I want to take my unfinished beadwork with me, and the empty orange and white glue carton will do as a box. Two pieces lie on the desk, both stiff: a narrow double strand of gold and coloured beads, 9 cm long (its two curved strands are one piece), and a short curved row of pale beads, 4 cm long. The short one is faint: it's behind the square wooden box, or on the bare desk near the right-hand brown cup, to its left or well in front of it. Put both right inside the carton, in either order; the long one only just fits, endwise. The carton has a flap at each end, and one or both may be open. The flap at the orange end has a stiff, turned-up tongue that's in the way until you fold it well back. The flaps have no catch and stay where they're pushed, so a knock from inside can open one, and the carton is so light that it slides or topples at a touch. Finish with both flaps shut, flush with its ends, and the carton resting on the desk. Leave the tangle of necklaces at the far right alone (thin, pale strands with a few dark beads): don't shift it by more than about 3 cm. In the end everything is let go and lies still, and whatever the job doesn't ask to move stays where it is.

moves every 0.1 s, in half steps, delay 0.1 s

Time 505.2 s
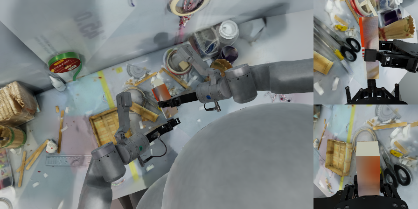C577 R506705300431573501563559550038e625625297 L512707283564559550563423511000e452666175

L432500498e446474498
L428498530
L432490569
L437486587
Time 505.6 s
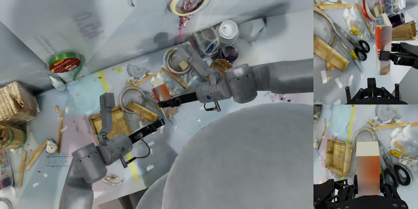C577 R506705300431573501563559550038e625625297 L499706287564559549563423512000e444664178

L459492605e469522599
L476502610e470516608
L499500592
L515490574
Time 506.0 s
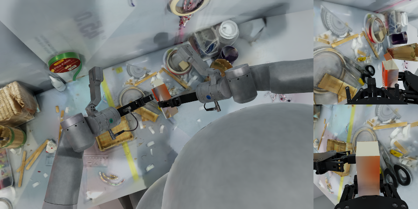C577 R506705300431573501563559550038e625625297 L493706307563560550563424512000e441668195

L522478549
L518472535e485494541
L518468524e477488533
L513472519
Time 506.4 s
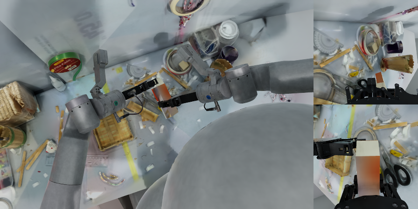C577 R506705300431573501563559550038e625625297 L497701315563559550563423512000e441669205

L517472512
L521472507
L519480500
L517484499e488494505
